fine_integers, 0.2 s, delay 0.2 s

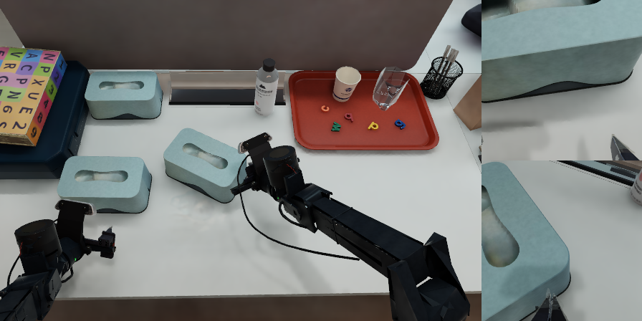R 472 -44 112, 72 37 -59, 47 -88 1, 0. L 340 325 67, 76 -8 -64, -17 -98 -8, 87. Camera 16 4 851, 54 -2 -84, -1 -100 2
47228,-4350,11231,-25441,-6415,-13058,0,34010,32528,6675,-28313,2926,-13240,8660

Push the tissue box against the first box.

47130,-4359,10832,-25484,-6394,-12827,0,34955,32310,6550,-27931,168,-14376,8734
